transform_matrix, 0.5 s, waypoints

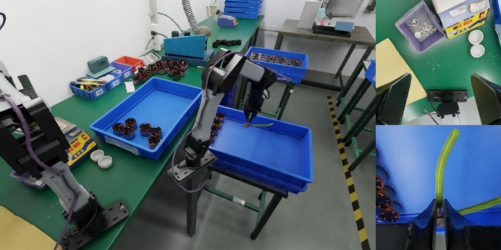R 10 -568 223, 10 -24 -96, -93 -37 0, 9. L 274 244 465, 47 -1 -88, 1 -100 2, 87. Camera -377 124 815, 59 -47 -65, -62 -79 0
right matrix: 0.357 -0.929 0.095 0.010 -0.897 -0.369 -0.245 -0.568 0.263 0.002 -0.965 0.223; gripper: 0.009
left matrix: 0.883 0.008 0.469 0.274 0.014 -1.000 -0.010 0.244 0.469 0.016 -0.883 0.465; gripper: 0.087

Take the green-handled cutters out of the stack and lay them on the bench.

right matrix: 0.384 -0.917 0.108 0.029 -0.885 -0.399 -0.241 -0.548 0.264 -0.003 -0.964 0.233; gripper: 0.000
left matrix: 0.883 0.008 0.469 0.274 0.014 -1.000 -0.011 0.244 0.469 0.016 -0.883 0.465
